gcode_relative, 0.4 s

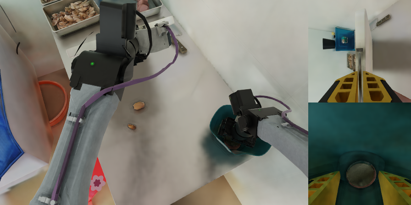R 306 -243 36, 16 -14 -98, -50 -86 4, 62. L 500 80 358, 85 -16 -50, -52 -18 -83, 4. Camera 90 68 750, 47 -5 -88, -11 -99 0

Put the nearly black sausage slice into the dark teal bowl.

T1 G91 G1 X-0.3 Y-0.4 Z-0.9 A0.0 B0.1 C0.2 S62.3
T2 G91 G1 X-0.1 Y0.8 Z0.2 A0.3 B-0.1 C0.0 S0.0
